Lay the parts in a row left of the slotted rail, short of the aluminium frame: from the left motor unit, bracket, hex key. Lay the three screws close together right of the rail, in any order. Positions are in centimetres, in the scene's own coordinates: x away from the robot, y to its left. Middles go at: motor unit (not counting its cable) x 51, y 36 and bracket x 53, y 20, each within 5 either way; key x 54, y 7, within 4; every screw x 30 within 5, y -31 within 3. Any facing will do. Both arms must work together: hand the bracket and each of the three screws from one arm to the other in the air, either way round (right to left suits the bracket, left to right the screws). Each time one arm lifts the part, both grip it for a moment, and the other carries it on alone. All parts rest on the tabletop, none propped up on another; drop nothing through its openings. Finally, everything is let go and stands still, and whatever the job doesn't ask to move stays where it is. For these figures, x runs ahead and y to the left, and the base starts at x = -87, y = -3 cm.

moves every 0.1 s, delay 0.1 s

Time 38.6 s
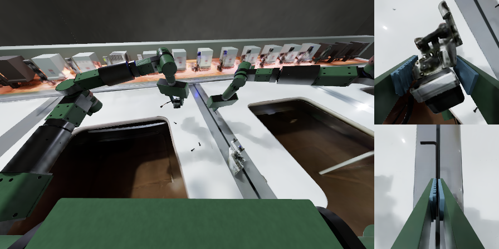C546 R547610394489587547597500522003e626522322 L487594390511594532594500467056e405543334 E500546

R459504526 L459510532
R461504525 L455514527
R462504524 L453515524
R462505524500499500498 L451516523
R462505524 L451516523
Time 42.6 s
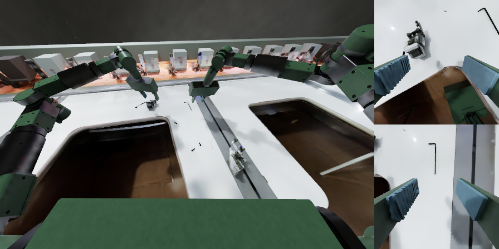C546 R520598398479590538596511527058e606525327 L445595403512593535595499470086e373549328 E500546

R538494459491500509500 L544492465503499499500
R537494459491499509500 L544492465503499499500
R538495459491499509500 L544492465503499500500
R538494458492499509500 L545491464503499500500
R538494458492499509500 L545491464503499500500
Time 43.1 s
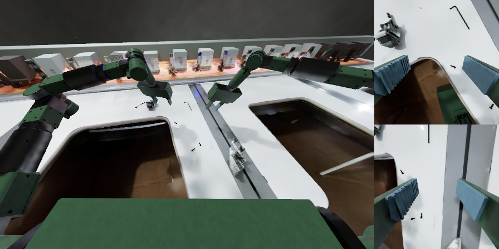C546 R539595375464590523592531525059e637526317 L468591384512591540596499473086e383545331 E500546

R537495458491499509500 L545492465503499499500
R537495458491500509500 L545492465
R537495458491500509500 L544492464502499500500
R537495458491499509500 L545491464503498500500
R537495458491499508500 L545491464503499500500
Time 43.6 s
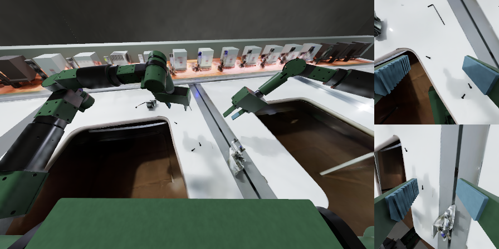C546 R558592353448585508584549521059e663533299 L491586365512589545597499476086e401538333 E500546

R537495458491499508500 L545492464503499499500
R537495458491499509500 L545492464503499499500
R532497460492500509500 L543492465503499500500
R527500463492500508500 L540493467
R513507474494500505500 L530495476502500500500
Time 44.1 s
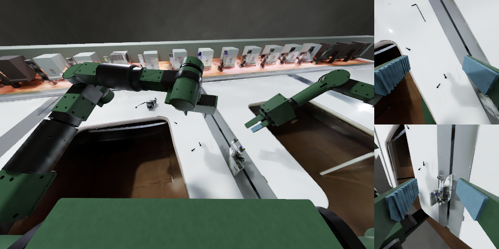C546 R574590333437577495576563514059e680540279 L512583348511586549598499479086e423531330 E500546

R499514483497500503500 L520496484
R493514490 L509498493
R491511496 L502499498
R495506499
R499501500
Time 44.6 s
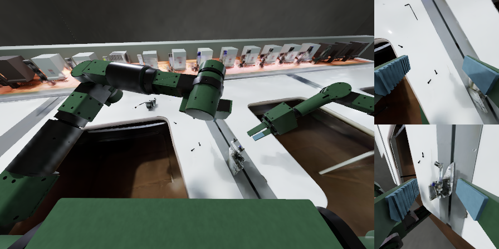C546 R575595324432573491572568512059e683544273 L521581341512585551598500478086e434529327 E500546

R500500500
hold
R497504499
R495507498500499500500
R490514497500498500500
R487519496499498500500
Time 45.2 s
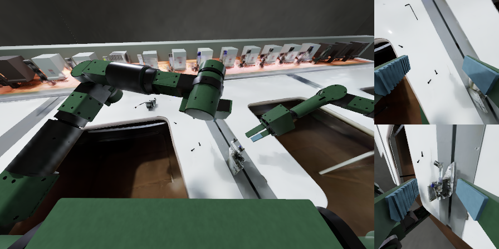C546 R573598324432573490572568512059e682544274 L521581341512585551598500478086e434529327 E500546

R489516496
R492511498500498500500
R496505499
hold
hold
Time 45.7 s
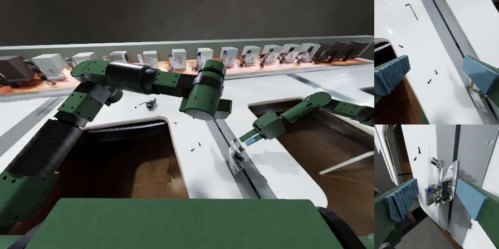C546 R569604323433573488572568514059e681546278 L521581341511585551598500478086e434529327 E500546

hold
R497502500
R495505499
R490511498
R487515497500499500500
R485516496
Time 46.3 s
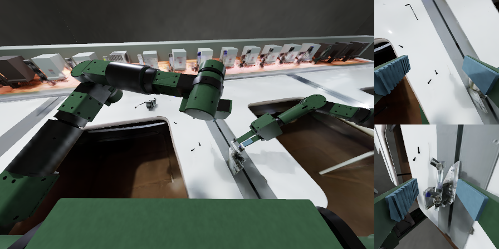C546 R566607322433573488571568515059e680546280 L521581341511585551598500478086e434529327 E500546

R485516496
R489512497
R493508498
R496504499500500500460
R499501499500500500460
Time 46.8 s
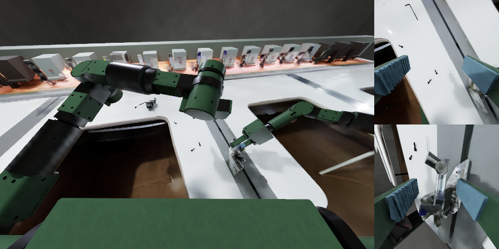C546 R560613321433573488571568515051e678548285 L521581341511585551598500478086e434529327 E500546

R500500500500500500460
R501501500500499499472
R501501499500499499472
R501501499500500500472
hold
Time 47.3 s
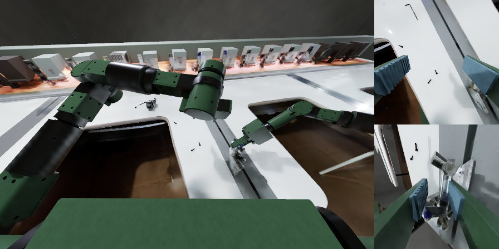C546 R559612321432573488571569514029e677548285 L521581341511585551598500478086e434529327 E500546

hold
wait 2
R500497500
R500493500
R500486500
R500479501
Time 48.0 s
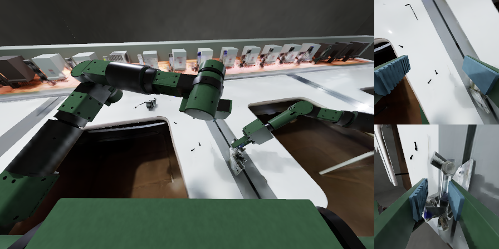C546 R560612321433573487572568515029e677547285 L521581341511585551598500478086e434529327 E500546

R493478508500502500490
R488480514500504500490
R481485523500506500490
R475490531500507500490
R472492535500508500490
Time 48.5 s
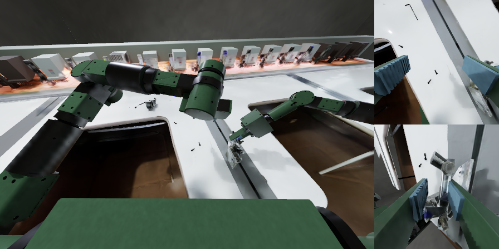C546 R555604328433574491573567510029e673543290 L521581341511585551598500478086e434529327 E500546

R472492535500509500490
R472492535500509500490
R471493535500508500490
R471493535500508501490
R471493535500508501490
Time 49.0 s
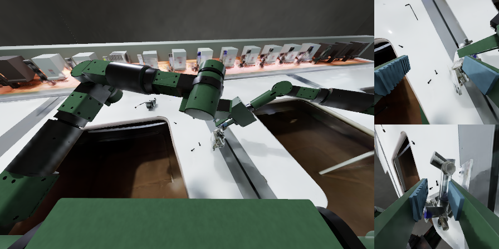C546 R541600347433574502574567499029e661539304 L521581341511585551598500479086e434529327 E500546

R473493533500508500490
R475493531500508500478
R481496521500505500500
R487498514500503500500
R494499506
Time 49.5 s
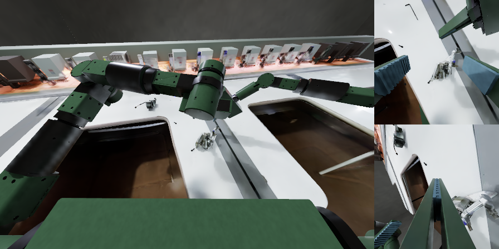C546 R528596363432573511572569489000e650536313 L521581341511585551598500479086e434529327 E500546

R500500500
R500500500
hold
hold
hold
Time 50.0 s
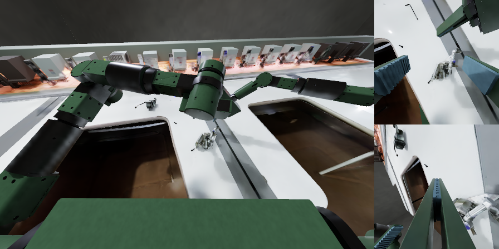C546 R527596364432573512572569489000e649536314 L521581341511585551598500479086e434529327 E500546

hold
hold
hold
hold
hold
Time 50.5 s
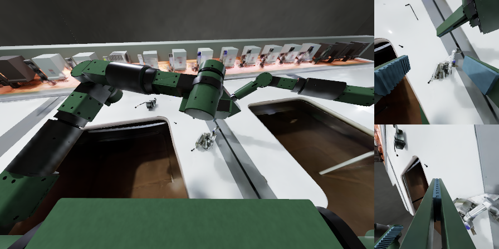C546 R527596364432573512572569489000e649535313 L521581341511585551598500479086e434529327 E500546

R503499496500502500540
R507497493500503500540
R514494486500506500540
R519492481500509500526
R523492478501510500509
R524493477501511500500
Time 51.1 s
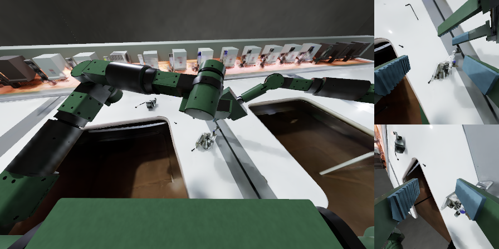C546 R533594357434573518570568480057e655530307 L521581341511585551598500479086e434529327 E500546

R525497476501511500500
R525500476501510500500
R524504477500510499500
R522507478500510499500
R511510486501507500500
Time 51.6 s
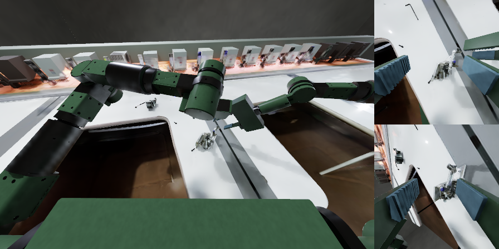C546 R546595344439573531565568466058e664520293 L521581341511585551598500479086e434529327 E500546

R503513494501504500500
R494516501
R488518506
R489514506
R493510503
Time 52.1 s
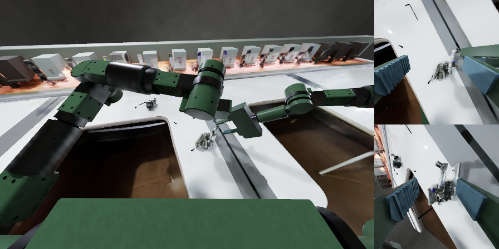C546 R544602343441573535563569463058e662518294 L521581341511585551598500479086e434529327 E500546

R496504501
R499501500
hold
hold
R499502500
R499504500500501500500
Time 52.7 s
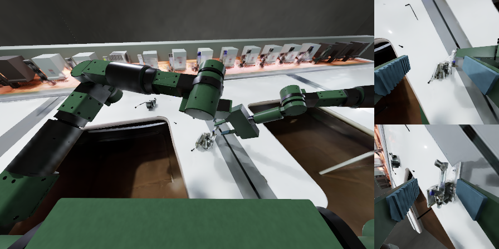C546 R543604343441573535563568463058e659518297 L521581341511585551598500479086e434529327 E500546

R497508500
R495511501
R492513503501501500500
R490514504
R490513504
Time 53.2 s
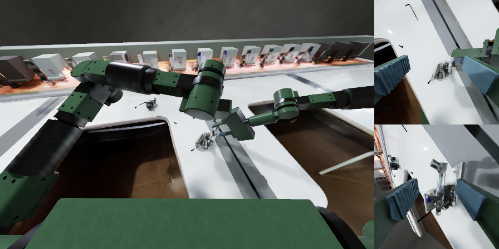C546 R541608345442573537562569462058e657518300 L521581341511585551598500479086e434529327 E500546

R490512504
R493509504
R496506502
R498503501499500500460
R499501500499500500460
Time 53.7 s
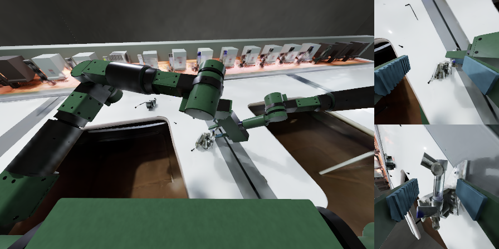C546 R538614346442573537563568462058e652522306 L521581341511585551598500479086e434529327 E500546

R500500500500500500460
R501501500500500500472
R501500500500500500473
R501500500500500500473
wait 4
R500498500
R500496499
